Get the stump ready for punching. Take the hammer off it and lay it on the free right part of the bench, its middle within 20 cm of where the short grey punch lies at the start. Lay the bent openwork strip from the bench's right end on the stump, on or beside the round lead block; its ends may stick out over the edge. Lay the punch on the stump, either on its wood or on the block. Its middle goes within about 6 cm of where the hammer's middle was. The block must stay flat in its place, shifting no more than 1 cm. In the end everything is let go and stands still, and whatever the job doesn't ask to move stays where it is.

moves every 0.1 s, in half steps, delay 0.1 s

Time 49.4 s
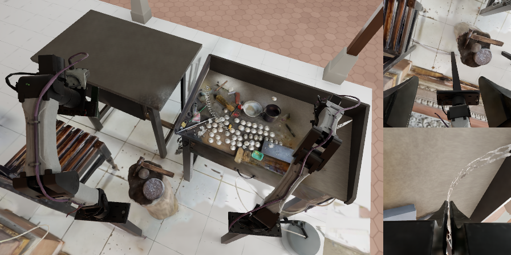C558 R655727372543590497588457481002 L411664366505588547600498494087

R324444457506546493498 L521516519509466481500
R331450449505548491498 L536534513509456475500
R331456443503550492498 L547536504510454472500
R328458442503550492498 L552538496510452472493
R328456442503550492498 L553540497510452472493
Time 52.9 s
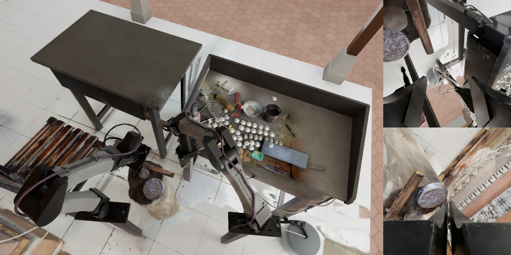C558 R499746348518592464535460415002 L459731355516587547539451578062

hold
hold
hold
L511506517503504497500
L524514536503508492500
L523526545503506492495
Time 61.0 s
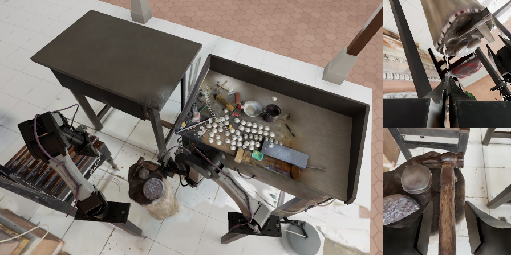C558 R459766361409527533534500594045 L396742361548588500575459553001

R499492503
hold
hold
hold
hold
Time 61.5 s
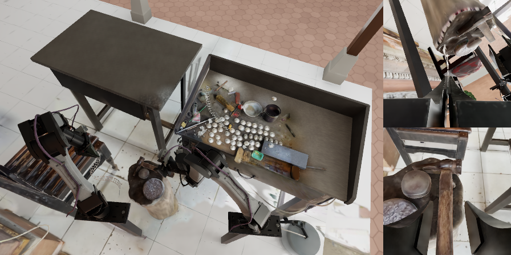C558 R459764361409524533534499594045 L397742360548588500574459553001

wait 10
R493516499
R487530499498502501500
R484542498
R488550496
R490542496
R489532500
R493524503502504506500
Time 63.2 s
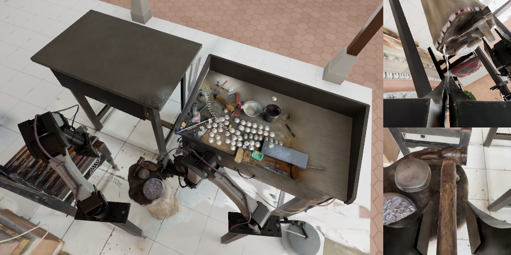C558 R457774361409527531533500595045 L397742360548588500574459553001

R493520505502504506500
R495516504502504506500
R495506504502504506500
R497510503
R498516501
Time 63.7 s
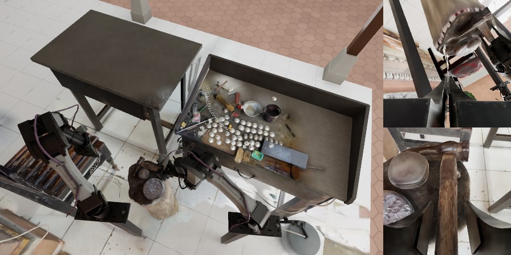C558 R457777361409525532533499595045 L397742361548588500575459553001

R500522500
R504528498
R505528496497504497500
R507528495493504494500
R508528494493504494500
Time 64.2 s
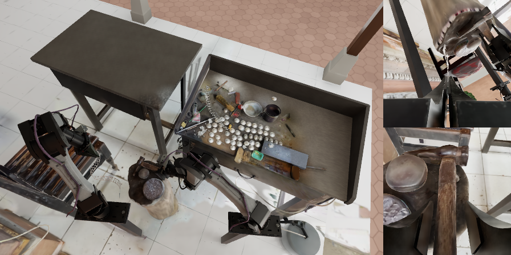C558 R455777362408521532533498594045 L397742361548588500575459553001

R508528494493504494500
R508528494493504494500
R508528494493504494460
R508528492493504494460
R510528494492504492471
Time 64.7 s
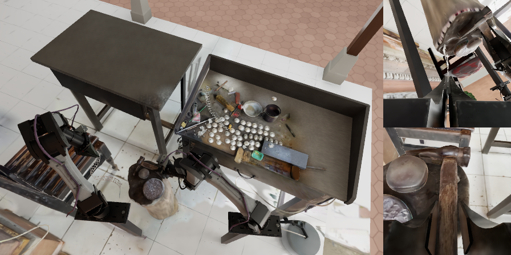C558 R455777362408521532532498595027 L397742361548588500575459553001

R510526494492504492474
R510526494492504492474
R510526494492504492474
R510526494492504492490
R510526494492504492490
R510526494492504492490
R510526494492504492490
R510526494492504492490
R510526494492504492490
R510526494492504492490
R510526494492504492490
R513516495492502492490
R513506495492502490490
R516500502492502490490
R521492509492504490490
R521478509491502489490
R518462508492502490490
R515446511492502490490
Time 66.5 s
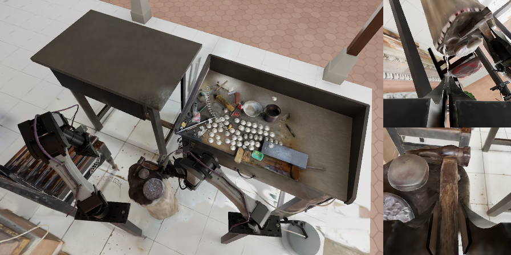C558 R456777361408524532533499594027 L397742361548588500575459553001

R512432512492502492490
R506400515497502497490
R499368518
R488350522509502511490
R478360531514502518490
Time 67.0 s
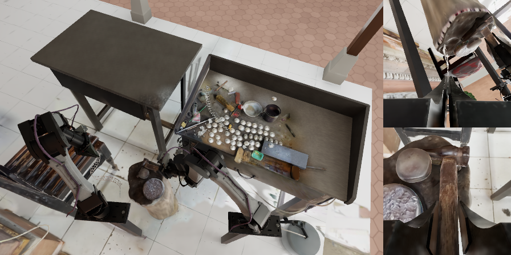C558 R461772358413539529534504594026 L397742361548588500575459553001

R468348537522502526490
R468352537523500529490
R466354538524500531490
R466358538525498535490
R463358537525498535490
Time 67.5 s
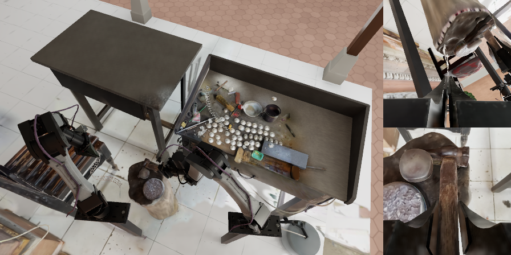C558 R462771358415543530535505593026 L397742361548588500575459553001

R463358537525498535490
R464358539525498535490
R464358539525498535490
R464358539525498535490
R463358537525498535490
R464358539525498535490
R464358539525498535490
R463358537525498535490
R463358537525498535490
R463358537525498535490
R464358539525498535490
R464358539525498535490
R463358537525498535490
R463358537525498535490
R464358539525498535490
R464358539525498535490
R464358539525498535490
R500500500500500500490
hold
R498494501
R497488503
R498488505
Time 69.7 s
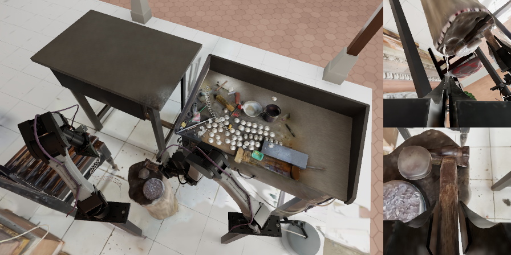C558 R462772358415544530536505593026 L397742361548588500575459553001

R488492514
R478494520500500500490
R466486527502498504490
R459478532502498506490
R460468534506500510490
R456458534508498514490
R456432534512498519490
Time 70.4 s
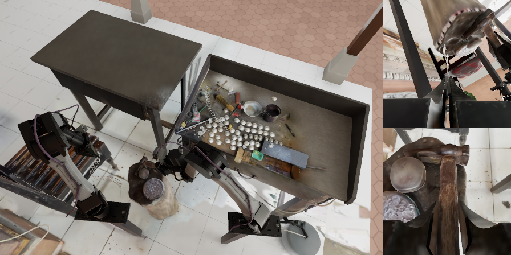C558 R458773362415544530536505593026 L397742361548588500575459553001

R452406535516498524490
R447380535519498529490
R439352541524498536490
R441354540523498534490
R442356542523498534490
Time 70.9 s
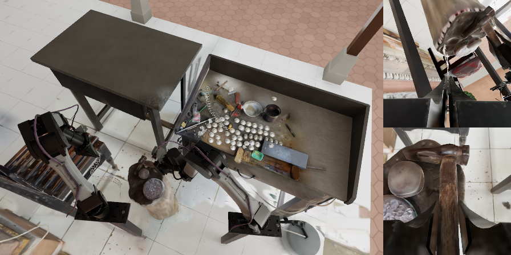C558 R457773363416544530536505593026 L397742361548588500575459553001

R442356542523498534490
R442356544525498535490
R442356544525498535490
R442356544525498535490
R445360540525498533490
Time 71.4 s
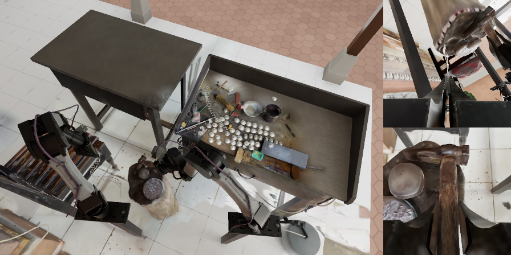C558 R456771364415543530536505593026 L397742361548588500575459553001

R444354538525498535490
R450360532525496533490
R464398522519496525490
R478438509513496516490
R488468503506496510490
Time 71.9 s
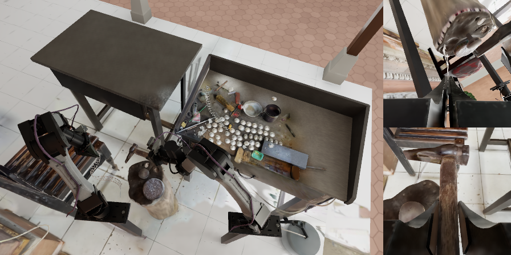C558 R449752370410529534536501593026 L397742361548588500575459553001

R493480499506498508490
R493480499506498508490
R494480500506498508490
R494480500506498508490
R496484500505498507490
R497490499
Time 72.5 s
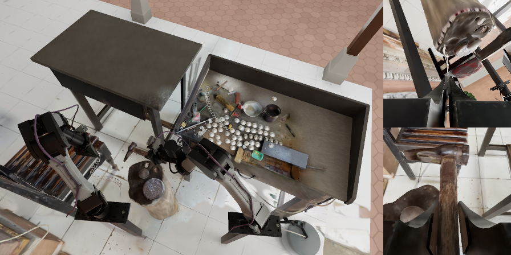C558 R448750370409525534535500594026 L397742361548588500575459553001

R499496498
hold
R503504497
R503504497
R503504497
R503504497
R503506497
R503504497
R503504497
hold
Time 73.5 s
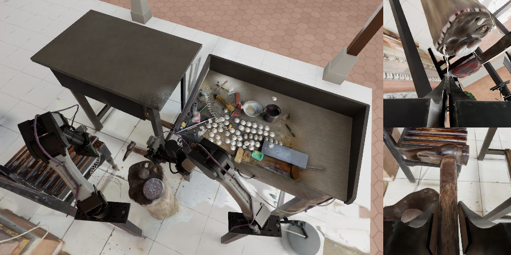C558 R447749370409524534534500594026 L397742361548588500575459553001

hold
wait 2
R520482502499512498490
R542462502499522498490
R572434496498534496490
R589410495498544496490
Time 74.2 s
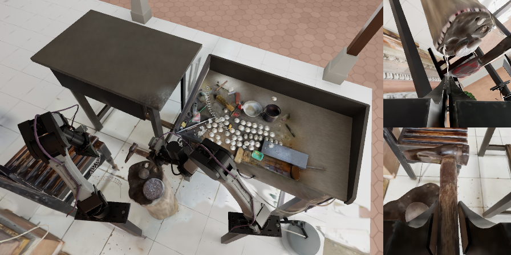C558 R452747367410526535537501593026 L397742361548588500575459553001

R605392493498550494490
R615390489497554493490
R626402491496556491490
R637420491493558488490
R651442498489558485490
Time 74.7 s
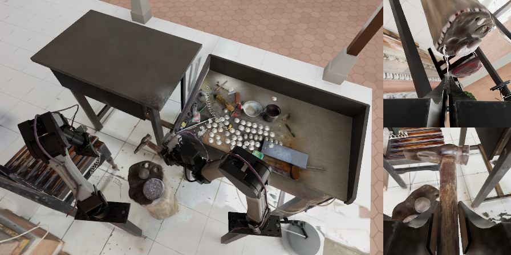C558 R474715360422522559560500580026 L397742361548588500575459553001

R660458505489558483490
R670476518487556484490
R677488530487556484490
R686510546484558483490
R685522548484556483490
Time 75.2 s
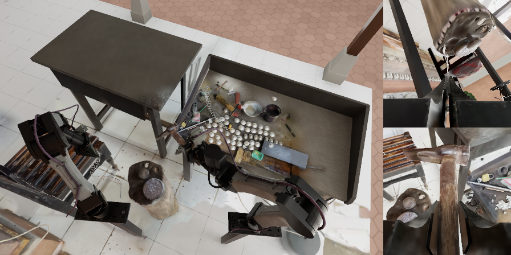C558 R503697361441519579580501559026 L397742361548588500575459553001

R682532547482554484490
R680532546483550485490
R676526543484548487490
R672518543485544489490
R666516539485540491490
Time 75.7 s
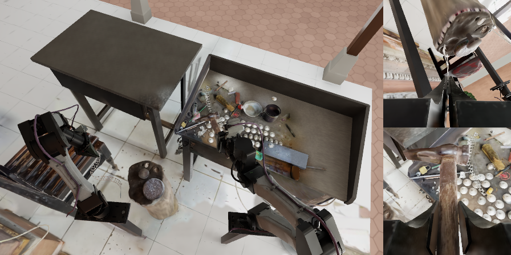C558 R542694372474521594597502526026 L397742361548588500575459553001

R661512539487538490490
R661506537490536491490
R660492540492536492490
R663486543497536493490
R666484544500534494490
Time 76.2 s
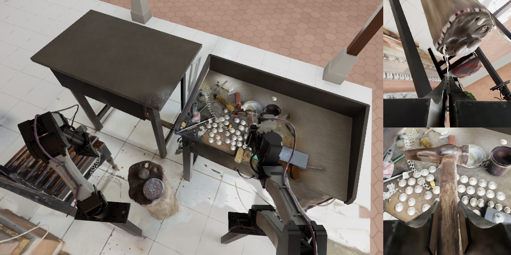C558 R578695377506526596600501494026 L397742361548588500575459553001

R670492538500534494490 L509506505500498500500
R675492535501534493490 L518510512503496501500
R676490533505534491490 L532516515
R680488531507534491490 L544518518
R682492526507534491490 L555518523504496500500
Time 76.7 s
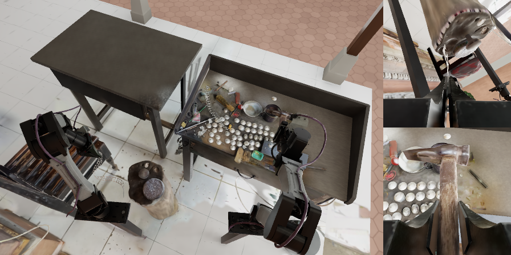C558 R613699378532529590594501466026 L400744361547588499575461554001

R687498522507536491490 L561520527506494500500
R689502516506536489490 L565520527506494500500
R690506514504538490490 L566522529508494499500
R694506512506538489490 L567522531508494499500
R697504511508540488490 L567522531510494498500
